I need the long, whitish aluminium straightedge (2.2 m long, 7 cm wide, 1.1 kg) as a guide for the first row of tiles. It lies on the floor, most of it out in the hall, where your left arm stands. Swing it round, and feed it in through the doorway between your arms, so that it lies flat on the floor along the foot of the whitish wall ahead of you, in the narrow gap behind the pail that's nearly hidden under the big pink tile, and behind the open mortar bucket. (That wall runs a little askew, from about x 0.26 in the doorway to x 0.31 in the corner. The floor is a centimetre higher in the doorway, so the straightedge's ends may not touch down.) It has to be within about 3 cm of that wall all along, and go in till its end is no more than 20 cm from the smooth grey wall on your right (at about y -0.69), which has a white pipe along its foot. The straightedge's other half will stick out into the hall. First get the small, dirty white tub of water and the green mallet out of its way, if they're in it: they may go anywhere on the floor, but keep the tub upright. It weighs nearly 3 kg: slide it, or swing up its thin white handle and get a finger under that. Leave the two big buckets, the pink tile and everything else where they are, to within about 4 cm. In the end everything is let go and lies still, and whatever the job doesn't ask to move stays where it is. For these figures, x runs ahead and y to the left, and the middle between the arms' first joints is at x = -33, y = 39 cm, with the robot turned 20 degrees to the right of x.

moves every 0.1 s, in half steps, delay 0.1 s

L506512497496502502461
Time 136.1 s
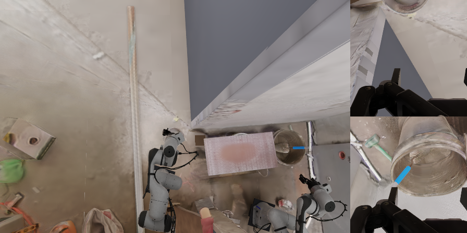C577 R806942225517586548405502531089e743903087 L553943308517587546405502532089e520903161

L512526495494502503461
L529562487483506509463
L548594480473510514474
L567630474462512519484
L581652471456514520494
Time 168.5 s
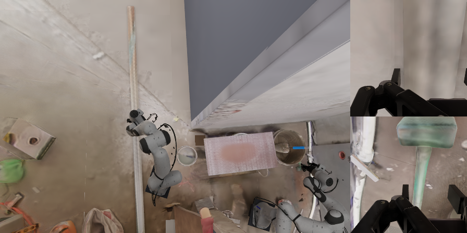C577 R877999245503591541405516473060e835916142 L478999343499600496400499493089e518915286

R448422413486500501500 L503508512508498497500
R458444432486500501500 L505504510508498497500
R470468453488500501500 L505504510506498499460
R481484470490502501500 L505504509506500499460
R488492481490502501500 L505504507504500498460
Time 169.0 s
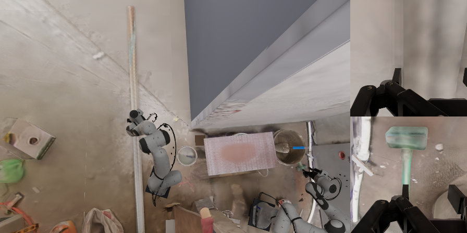C577 R870999234503592540405515472060e825904131 L478999344499600497400499491082e517916287

R493494487492502501500 L504502504504502498460
R495492488492502501500 L498502500502502500460
R497492488492502499500 L498502500502502500460
R499492490492502499500 L498502500502502500460
R499494490494500497500
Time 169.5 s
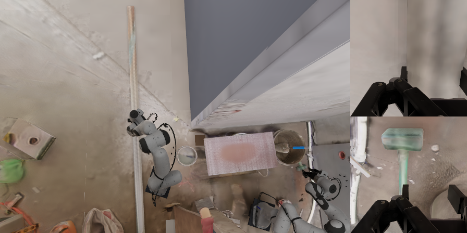C577 R869999233502592538405514472060e824902131 L479999345500600498400500491070e517916287

R501496494
hold
hold
R500502504
R500502504
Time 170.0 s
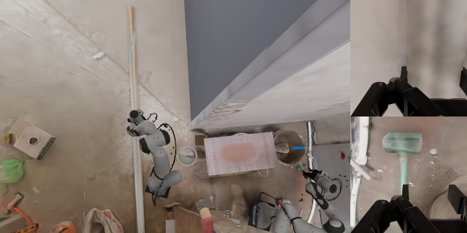C577 R869999232503593536405514471060e822900133 L479999345500600498400500491070e517916287

R502502504
R502502504
R502502504
R502502504
R502502504
R502502502
R502502502
R502502502
R502502502
R502502502
R502502502
R504502502
R504500502
R504500502
hold
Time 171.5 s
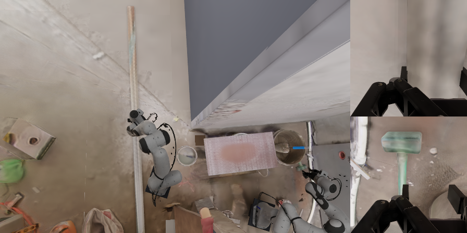C577 R869999232503593536405514471060e822900133 L479999345500600498400500491070e517916287

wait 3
L498494500
L498488500
L498472500500502500490
L496458500498502500490
L494432499496502500490
L492408501492502499490
L488372501490502499490
L484344503488504501490
L481316506486504501490
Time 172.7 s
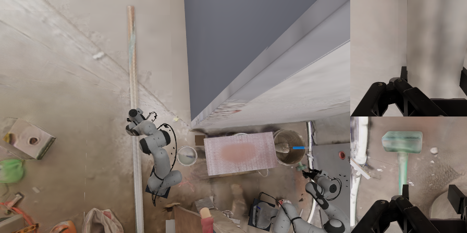C577 R869999232503593536405514471060e823901133 L477999345501600496400501492070e518913285

L483300509484504501490
L483288515484506503490
L480282518484506503490
L474282522484508505490
L468282523484508505490
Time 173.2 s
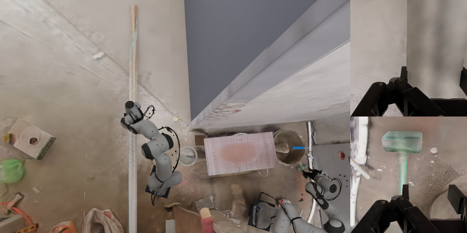C577 R869999232503593536405514471060e823901133 L473999348503599487400503496070e522902277

L456290522485510507490
L446296523485512507490
L438310521487516507490
L434322520487520507490
L430340520489522507490
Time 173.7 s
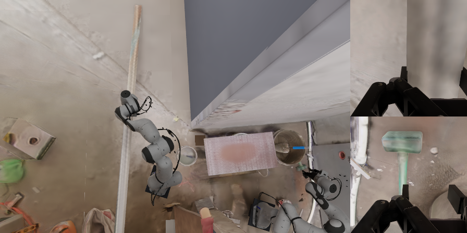C577 R869999232503593536405514471060e823901133 L465999354501598479400502503070e522897272

L428354520489526507490
L426372523489526507490
L423386525489526507490
L423402525489526507490
L424412523489524507490
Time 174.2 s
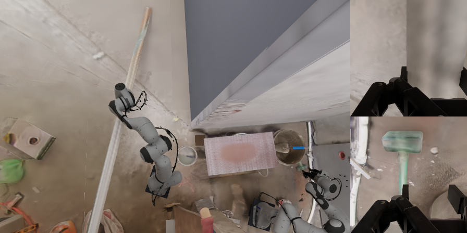C577 R869999232503593536405514471060e823901133 L456988358499597476401503516070e519899274

L426420517491524509490
L427422512491524509490
L431424506491524509490
L434424500491526509490
L432428496493526509490
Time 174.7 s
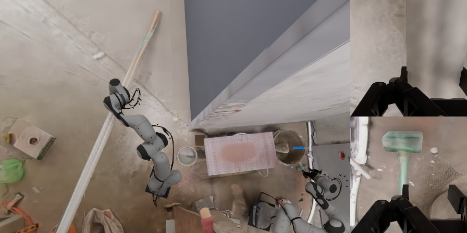C577 R869999232503593536405514471060e823901133 L443981361494596474405502531070e513907278

L432432492493526507490
L433438490493526507490
L431442488493524507490
L433446486493524509490
L435448484493524509490
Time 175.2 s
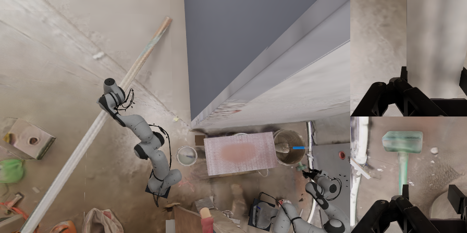C577 R869999232503593536405514471060e823901133 L432978360490596475410502543070e508911280

L438450478493524509490
L440450477493526509490
L430450472493526511490
L420450471493526513490
L401448467493526513490
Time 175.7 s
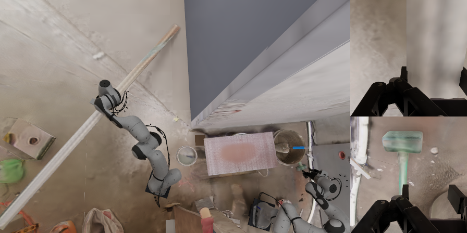C577 R869999232503593536405514471060e823901133 L420978356486596475417503556070e503914279

L385448464493526513490
L371446456493526513490
L366446452493526515490
L365444442491526515490
L367442438490526517490
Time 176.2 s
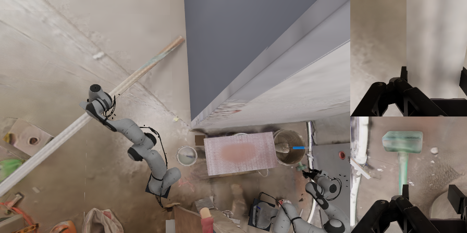C577 R869999232503593536405514471060e823901133 L402977348482595475424503565070e496919277

L372440426490526517490
L377438417490526517490
L382436401490526517490
L387436390490526517490
L395438374488526517490
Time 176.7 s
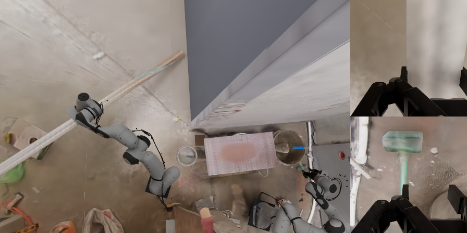C577 R869999232503593536405514471060e823901133 L378976333474594477434501575070e487922272

L406438363489526515490
L415438354489526513490
L421438350489526511490
L427438347489526511490
L432440343489526511490
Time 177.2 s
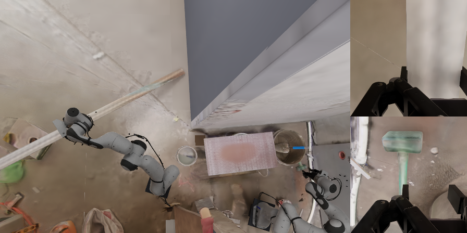C577 R869999232503593536405514471060e823901133 L357975309466592479445498583070e483916262

L437442348489526509490
L439442352491528509490
L443444372491528509490
L445444395493528507490
L452446425495530506490
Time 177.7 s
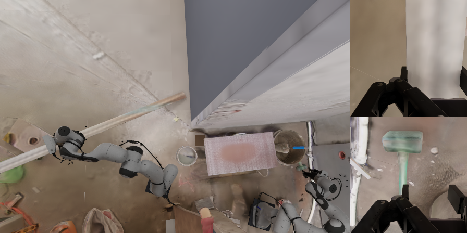C577 R869999232503593536405514471060e823901133 L340975278461590481457501590070e479912251

L454446454499530506490
L452446478499530506490
L450446496499528506490
L448448517499528508490
L447450533499528508490
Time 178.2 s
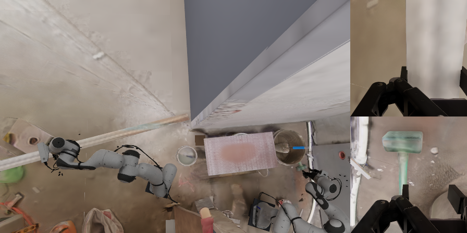C577 R869999232503593536405514471060e823901133 L333974270460591487470500596070e475913246

L453454550497526508490
L461458559497524508490
L473458560495522506490
L481458557497520506490
L488456547497518506490
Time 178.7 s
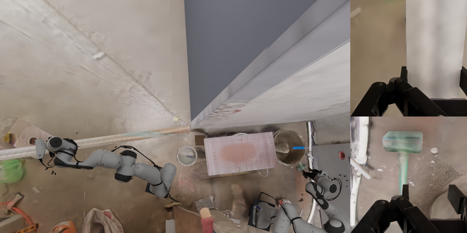C577 R869999232503593536405514471060e823901133 L328976278458591494484499599070e470922245

L493454537497514506490
L496452526495510506490
L496450520495508506490
L497450514495506506490
L497448510495506506490e500494496
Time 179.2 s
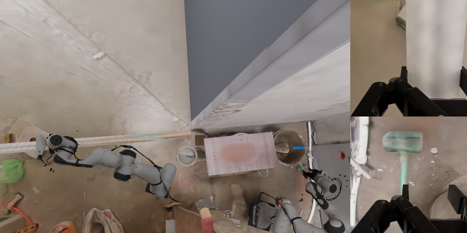C577 R869999232503593536405514471060e823901133 L327977283458591497489499599070e469926247

L497448508495504506490e501492494
L496448504495504506490
L496448498493502507490
L496454498495500506490
L498468500495500506490
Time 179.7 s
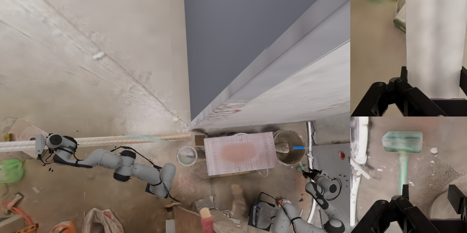C577 R869999232503593536405514471060e823900133 L327974284457590497492499600070e468926246

L502482500
L502494500
L504500498
L504504498
L504504498
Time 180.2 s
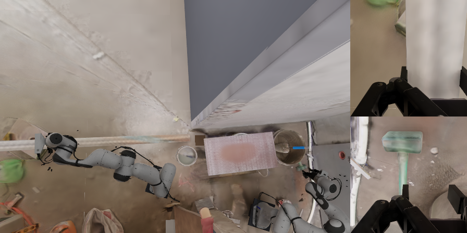C577 R869999232503593536405514471060e823900133 L326970284455589496492500600070e468926246

L504504498
L504502500
L504502500
hold
hold
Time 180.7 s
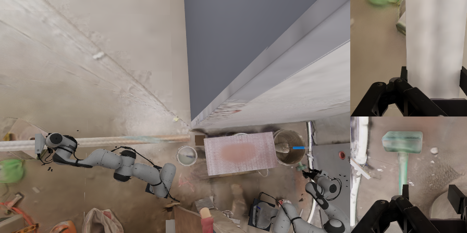C577 R869999232503593536405514471060e823900133 L327971284455589496492501600070e468925246

hold
L502500504
L500500504
L500500504
hold
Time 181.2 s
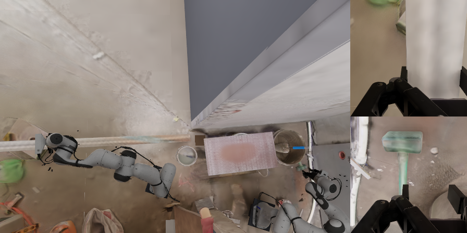C577 R869999232503593536405514471060e823900133 L327970284455589496492501600070e469924246

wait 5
L504502500
L508504503
L524512504500500498490
L537518507
L559526509501500494490
L578532509499500492490
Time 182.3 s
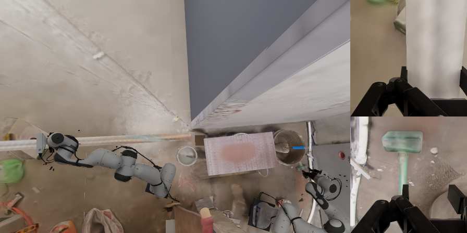C577 R869999232503593536405514471060e823900133 L329973286455589497492499600070e471920246

L602540509499500490490
L618546509497500490490
L637554512497500488490
L651560514497502488490e580400481
L658564512497502488490e580406479
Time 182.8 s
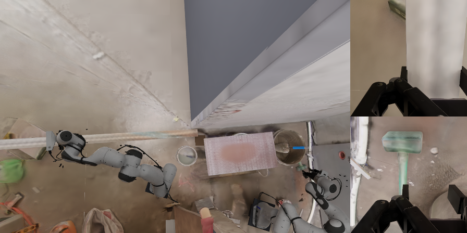C577 R869999232503593536405514471060e823900133 L344982291460591498491499600070e480908246

L662566510499500488490
L660566504499500488490
L658564504499500488490
L654562502499500490490
L650560501499500490490
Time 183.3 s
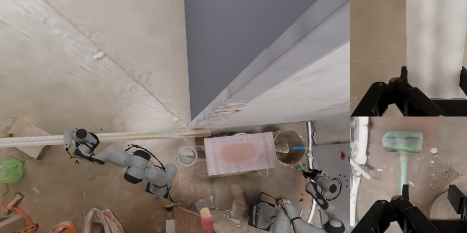C577 R869999232503593536405514471060e823900133 L371997296467595498492500600070e491896245

L647556499501500490490
L645552499501498490490
L643550497501500492490
L641548499501500492490
L641548501501498492490
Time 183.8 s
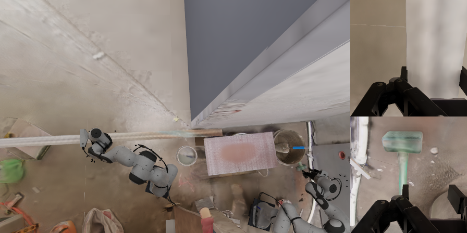C577 R869999232503593536405514471060e823900133 L399999298475597498492500600070e499890244

L639546500501500492490
L639544500501500492490
L637542500501500492490
L637538500501500492490
L634536502501500494490
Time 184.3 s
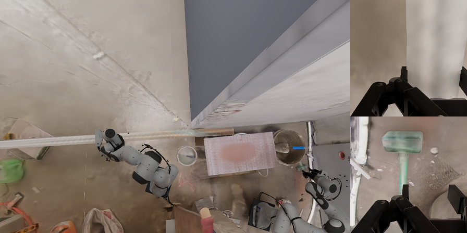C577 R869999232503593536405514471060e823900133 L429999300482598499491500600070e506886244

L636530502501500494490
L636526504501500494490
L638522506
L636518506500500496490
L638514508500502496490
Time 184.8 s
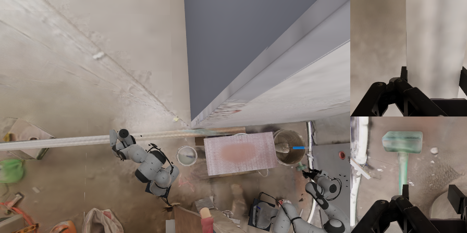C577 R869999232503593536405514471060e823900133 L454999302487599499491500600070e511885246

L638512508500502496490
L636510510500502496490
L636510510500500496490
L635510512500500496490
L635510514502500496490
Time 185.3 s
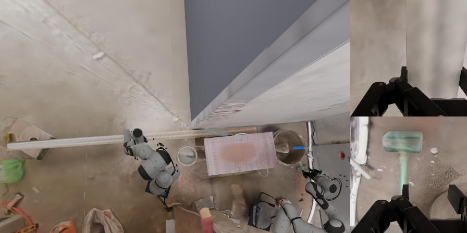C577 R869999232503593536405514471060e823900133 L483999303492600499491501600070e517884248

L635510514
L637510516502500496490
L637512518
L637516520502500496490
L639520522500500496490
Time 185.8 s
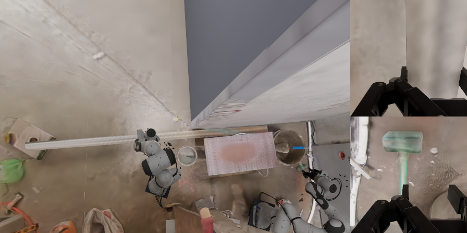C577 R869999232503593536405514471060e823900133 L512999304496600499491500600070e524884252

L641524523501500494490
L640530525
L642532527501500494490
L642536527501500494490
L642538531501500494490
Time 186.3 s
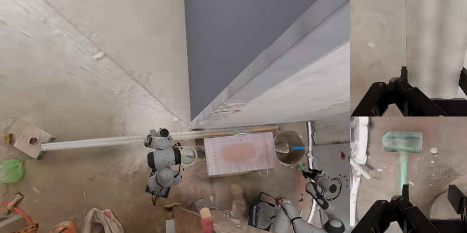C577 R869999232503593536405514471060e823900133 L540999305500600499491501600070e533886259

L643540537503500494490
L645542541503500494490
L641544541501500494490
L635544540
L621540539501498494490
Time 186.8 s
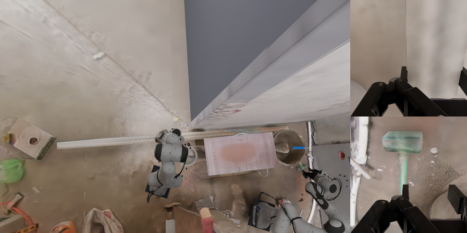C577 R869999232503593536405514471060e823900133 L567999307504600500492500600070e544891267

L611536536
L591532532
L576528531
L556522529
L540516528500496498490
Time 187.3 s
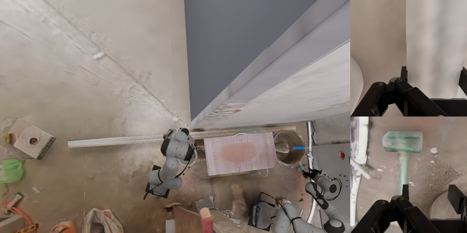C577 R869999232503593536405514471060e823900133 L585999309506600500492500600070e553896272

L524512524
L512508521
L508506521
L508506519
L508506519
L508506519
L509506517
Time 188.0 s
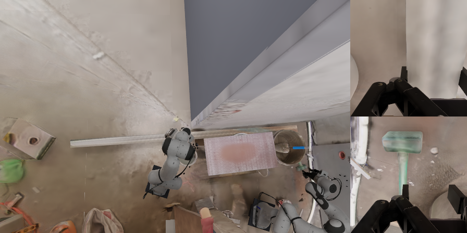C577 R869999232503593536405514471060e823900133 L588999310506600500492500600070e555898274

L505504512
L503502506
hold
hold
L496498500
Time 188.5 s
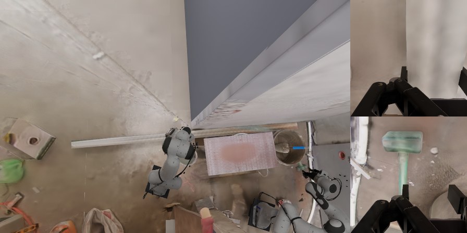C577 R869999232503593536405514471060e823900133 L590999312507600501490500600070e556899275

L496498498
L496498498
L496498498
L496498498
L496498498
L496498498
L496498498
L496500498
L496504498
L496510498
L496518498
L498524498
L498530500
L498532502
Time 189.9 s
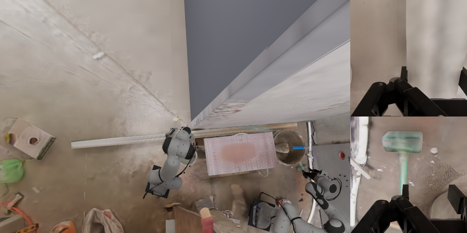C577 R869999232503593536405514471060e823900133 L589999312506600500490501600070e556900275

L500530504
L502524504
L502520504
L502514504
L502512504
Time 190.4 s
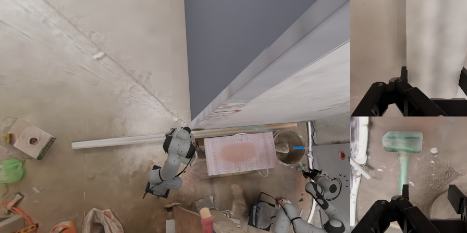C577 R869999232503593536405514471060e823900133 L589999312506600499490502599070e557901277

L502512504
L502512504
L504510504
L504508502
L504504502
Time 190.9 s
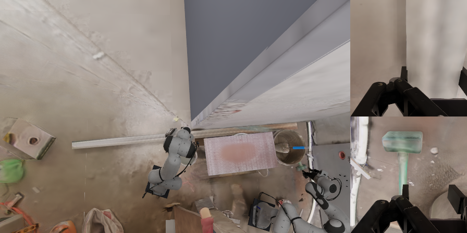C577 R869999232503593536405514471060e823900133 L589999312506600500490501600070e558902277

L504500504
L504498504
L502496504
hold
hold
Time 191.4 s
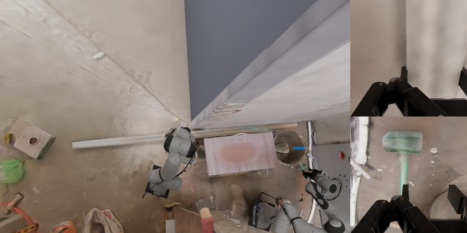C577 R869999232503593536405514471060e823900133 L589999312507600500490500600070e558903278

hold
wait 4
L500498498500502500519
L500498498500502500519
L500498498500502500519
L497502492498500500513
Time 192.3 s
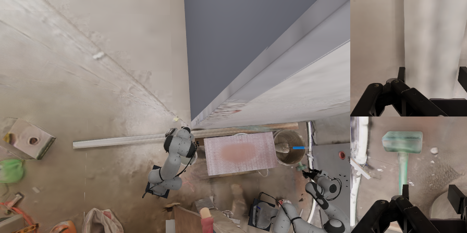C577 R869999232503593536405514471060e823900133 L590999313507600502491499600081e558903278

L493510485
L492514481
L492514481
L493512485
L497510492
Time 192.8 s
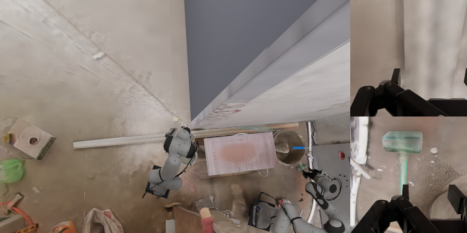C577 R869999232503593536405514471060e823900133 L589999313507600502491499600089e558902277

L500508498
L502506500
L502504502
L500490504
L497478506
